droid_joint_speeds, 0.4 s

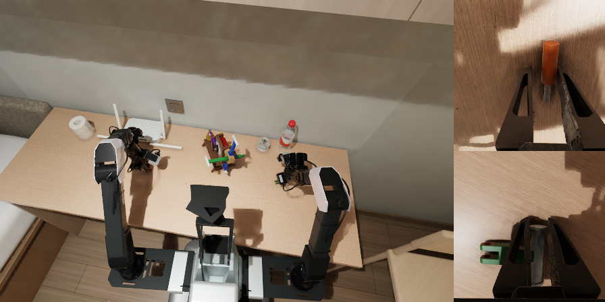R joints 6 110 -53 -4 4 -14, 400 -281 14, 48 13 -87, 33 -94 4, 14. L joints 9 130 -101 54 -9 107, 401 365 13, -1 -14 -99, -99 16 -2, 21. Camera -130 -29 989, 56 2 -83, 5 -100 2

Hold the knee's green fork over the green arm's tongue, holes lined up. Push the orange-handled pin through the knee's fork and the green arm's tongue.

[0.00, 0.00, 0.00, 0.00, 0.00, 0.00, 1.00, 0.00, 0.00, 0.00, 0.00, 0.00, 0.00, 0.77]
